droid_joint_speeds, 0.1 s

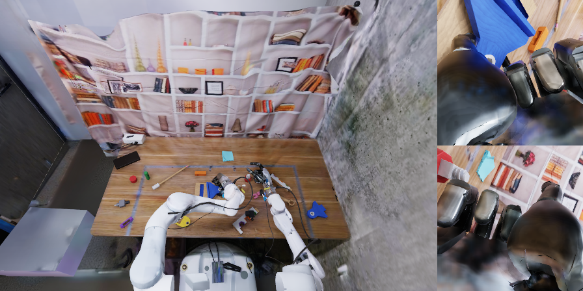R joints -47 -33 -20 -78 33 11 -2, 663 -192 155, 55 77 31, -82 44 37, 51, tips 40 -137 241, 40 -200 241, 36 -146 143, 59 -145 137, 72 -151 119. L joints -19 3 114 -81 45 65 -65, 560 8 62, -7 55 -83, 99 11 -1, 46, tips -47 146 226, -48 207 224, -21 159 126, 2 160 127, 18 171 111. Camera -65 37 1289, 62 -3 -78, -2 -100 2

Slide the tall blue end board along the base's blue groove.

[0.02, -0.22, -0.11, -0.25, -0.21, -0.21, 0.01, 0.92, 0.035, -0.114, -0.047, 0.033, 0.150, -0.052, 0.000, 0.000, 0.000, 0.000, 0.000, 0.000, 0.000, 0.000, 0.000, -0.24, 0.72, -0.02, -0.94, 0.06, 0.17, -0.01, 1.00, 0.000, 0.000, 0.000, 0.000, 0.000, 0.000, 0.000, 0.000, 0.000, 0.000, 0.000, 0.000, 0.000, 0.000, 0.000]
